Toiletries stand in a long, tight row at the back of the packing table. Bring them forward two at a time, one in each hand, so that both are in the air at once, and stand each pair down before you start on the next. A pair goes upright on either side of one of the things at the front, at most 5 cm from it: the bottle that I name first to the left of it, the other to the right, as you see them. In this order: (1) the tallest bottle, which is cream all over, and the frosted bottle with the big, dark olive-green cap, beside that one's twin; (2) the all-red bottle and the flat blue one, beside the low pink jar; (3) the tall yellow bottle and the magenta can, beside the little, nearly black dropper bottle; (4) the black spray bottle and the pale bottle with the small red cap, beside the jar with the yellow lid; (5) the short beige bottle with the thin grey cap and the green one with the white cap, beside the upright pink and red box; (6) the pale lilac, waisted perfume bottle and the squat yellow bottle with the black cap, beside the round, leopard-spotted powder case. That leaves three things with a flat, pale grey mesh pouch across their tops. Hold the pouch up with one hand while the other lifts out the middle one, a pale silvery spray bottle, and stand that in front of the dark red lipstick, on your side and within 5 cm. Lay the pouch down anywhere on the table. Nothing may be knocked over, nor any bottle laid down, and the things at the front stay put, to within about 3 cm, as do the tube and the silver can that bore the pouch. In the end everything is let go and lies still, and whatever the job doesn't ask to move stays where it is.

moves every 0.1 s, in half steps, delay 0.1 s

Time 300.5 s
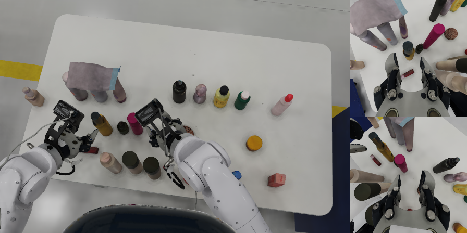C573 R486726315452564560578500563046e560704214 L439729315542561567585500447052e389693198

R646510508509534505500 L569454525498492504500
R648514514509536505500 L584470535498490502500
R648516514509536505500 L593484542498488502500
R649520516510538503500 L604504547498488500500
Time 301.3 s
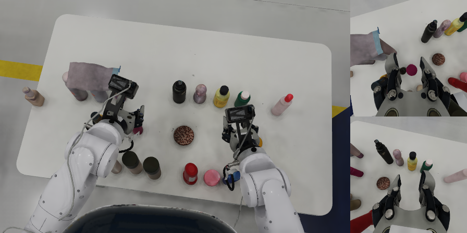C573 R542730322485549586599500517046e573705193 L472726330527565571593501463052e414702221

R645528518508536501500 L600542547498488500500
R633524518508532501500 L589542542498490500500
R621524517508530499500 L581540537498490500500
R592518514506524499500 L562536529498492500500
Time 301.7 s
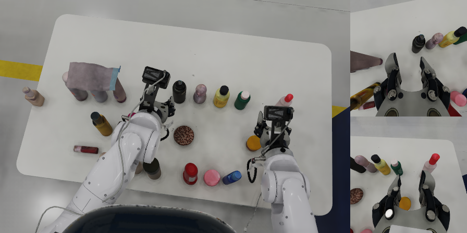C573 R566734326503544590600500497046e574705190 L489733338522566572595500470052e430701229

R572514512504518500500 L551530523498494500500
R537506508502510500500 L524516513
R516502502 L508504503
hold
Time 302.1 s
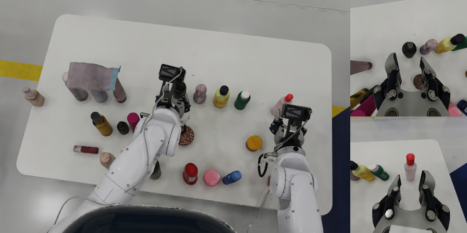C573 R581737328515541590599499484046e573705193 L499738343519567572597499475052e441698234

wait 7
R504504514 L501510512
R505510528 L504520522
R505518546 L508534535500502498500
R504526556 L511542543
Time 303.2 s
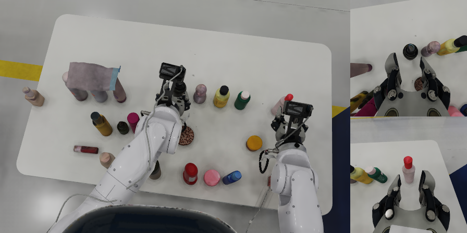C573 R582738331516541590599499483046e573705195 L499740345519566573597500475052e442697235

R504522552 L508542539
R501518544 L510534533
R499512530 L506520521
R498508518 L501512512
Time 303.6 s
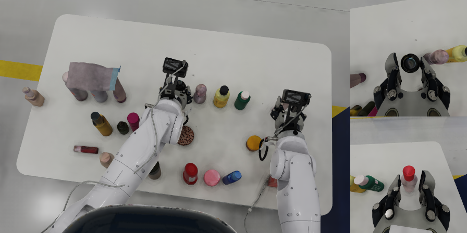C573 R584743341516541590599499483046e572704205 L502748353520566573597500474052e447692242

R497502506502498500460 L503504506500500500460
R494496503502498500460 L502498502500500500460
R494492501500500500464 L502490500500500500460
R496486500498500500464 L502484500500500500460
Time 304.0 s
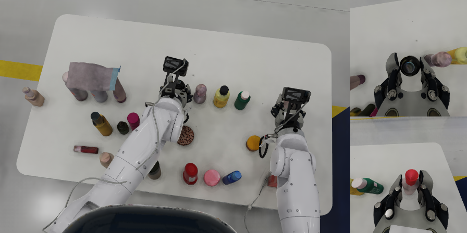C573 R584743342516540590599499483037e572704207 L502748354520566572597500474048e448690243

R494468501500498500464 L502466502500500498460e483500506
R498454500 L500454502e479500508
R500454500 L503450506
R500460500 L504456504
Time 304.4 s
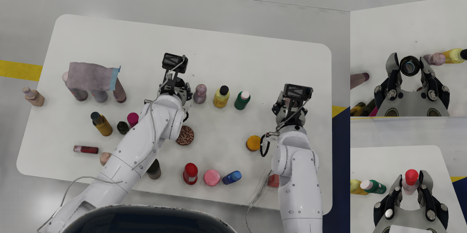C573 R584737342515541590599499484037e572704207 L501743354520567572597499474048e445691244

R498478500 L502474502
R500490500 L500488504
hold
hold
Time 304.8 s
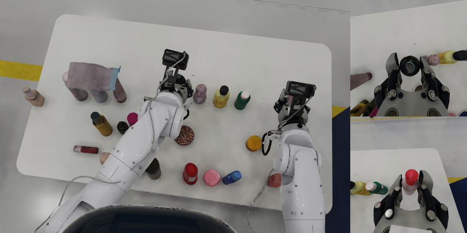C573 R584733342515541590599499484037e573704206 L502739354520566572597499474048e444691243

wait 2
R497502488500498500490 L510498481500508502490
R494502479500494500490 L520498460498518502490
R490506465500490500490 L537502438498528500490
R489504457500488500490 L548502428500534500490
R488508449500486500490 L568504420500538500490
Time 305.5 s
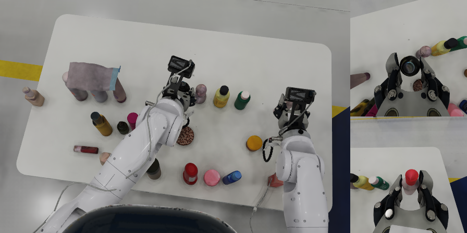C573 R582733339512540591599499487037e575704202 L505738348527567569593500464048e441694241

R488508445500484500490 L580504419500540498490
R488510443500484498490 L591506417500542498490
R485510441500484498490 L593508417500542498490
R485512441500484500490 L598508421500542498490
